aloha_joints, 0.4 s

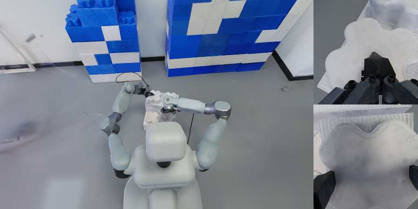R joints 24 57 -70 100 159 -8 78, 487 -97 343, 20 -6 -98, -21 -98 2, 87. L joints 3 -68 19 -49 -9 19 66, 681 20 355, 20 -69 -70, -97 -23 -5, 0. Camera -178 48 1620, 51 -3 -86, -6 -100 0
[0.048, -1.191, 0.330, -0.859, -0.160, 0.332, 1.149, 0.00, 0.424, 0.987, -1.218, 1.751, 2.781, -0.141, 1.354, 0.85]

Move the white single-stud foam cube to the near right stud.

[0.053, -1.191, 0.339, -0.853, -0.154, 0.340, 1.150, 0.00, 0.405, 0.995, -1.229, 1.732, 2.765, -0.143, 1.336, 0.79]
